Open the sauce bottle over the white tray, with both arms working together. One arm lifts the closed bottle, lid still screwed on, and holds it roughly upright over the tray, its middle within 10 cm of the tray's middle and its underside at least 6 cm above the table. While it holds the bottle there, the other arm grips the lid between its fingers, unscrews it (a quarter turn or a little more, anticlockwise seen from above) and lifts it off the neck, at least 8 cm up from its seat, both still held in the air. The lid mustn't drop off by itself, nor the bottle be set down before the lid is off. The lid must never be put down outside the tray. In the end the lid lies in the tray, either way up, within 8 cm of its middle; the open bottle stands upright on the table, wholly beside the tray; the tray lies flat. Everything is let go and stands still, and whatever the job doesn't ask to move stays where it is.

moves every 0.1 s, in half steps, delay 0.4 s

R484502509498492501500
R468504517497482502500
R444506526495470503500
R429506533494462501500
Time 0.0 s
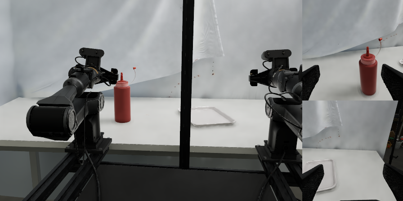C514 R603550521508510599600494492100 L454551538507509599599511492100

R442504527496470500500
R438506525496470500500
R431510524494468501500
R433510521495470503500
R431510520495472503500
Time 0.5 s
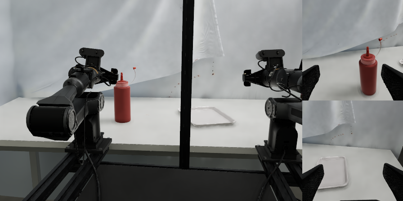C514 R594552524491514599600497509100 L454551538507509599599511492100

R424512521495472503500
R417514521493472504500
R414508523495476503500
R415504525498478501500
R417502528500482500500
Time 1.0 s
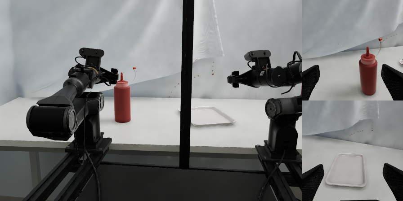C514 R581555529470520593595498531100 L454551538507509599599511492100

R440498524503488501500
R436498521503490501500
R427504522501490502500
R417506525501490502500
R436502521504492500500
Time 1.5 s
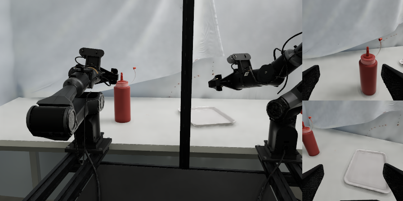C514 R564560532454526585588501548100 L454551538507509599599511492100

R436504521505494501500
R429506521505494501500
R416510524505494501500
R438506520506496503500
R438508520506498503500
